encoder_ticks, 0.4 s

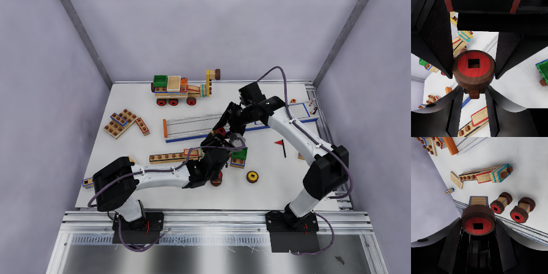R joints 29 94 87 -51 -24 59, 296 -26 217, 23 60 -76, -30 -70 -64, 51. L joints -67 91 51 20 -54 26, 284 1 192, 96 -21 -20, -29 -72 -64, 31. Camera -173 15 960, 51 2 -86, 1 -100 -2
2380,3123,3037,1473,1772,2717,51,1282,3079,2629,2277,1437,2339,31

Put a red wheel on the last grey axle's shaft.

2385,3172,3048,1450,1756,2699,11,1273,3069,2646,2336,1461,2337,0
